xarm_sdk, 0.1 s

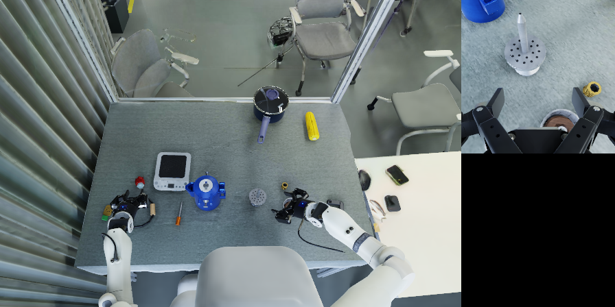R 431 -205 83, 47 54 -70, 77 -64 2, 88. L 490 374 74, 82 0 -57, 0 100 0, 57. Camera 45 15 1211, 48 -3 -88, -3 -100 1
right.set_servo_cartesian([431.2, -204.7, 83.2, 178.0, -45.3, 51.9])
right.set_gripper_position(844)
left.set_servo_cartesian([489.8, 374.2, 74.0, -179.5, 55.1, -179.4])
left.set_gripper_position(544)

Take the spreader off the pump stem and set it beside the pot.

right.set_servo_cartesian([433.6, -181.3, 80.2, 178.1, -50.1, 49.9])
right.set_gripper_position(850)
left.set_servo_cartesian([489.8, 374.0, 73.9, -179.6, 55.2, -179.5])
left.set_gripper_position(540)
